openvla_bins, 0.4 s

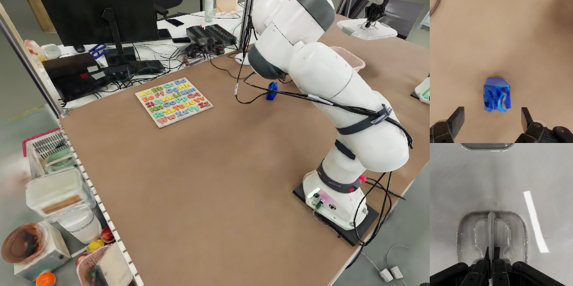R 909 -701 1366, -6 65 76, -40 -71 58, 5. L 303 -322 1151, -5 66 75, 99 12 -4, 76. Camera 766, 6 -65 -76

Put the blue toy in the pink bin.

128 128 128 128 128 128 0 127 149 152 129 126 128 220
